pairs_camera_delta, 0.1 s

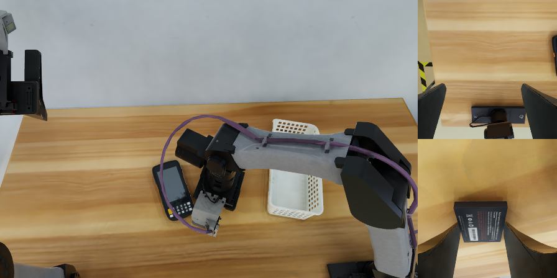R 35 114 765, -3 53 85, -95 -29 14, 49. L -332 -45 504, -8 6 99, 100 -3 8, 87. Camera 725, 4 -53 -85

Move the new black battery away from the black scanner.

R: position x=+3 y=+3 z=+2 rotation rx=-0.1 ry=+1.2 rz=-0.2 grip=-42 | L: position x=+0 y=+0 z=+0
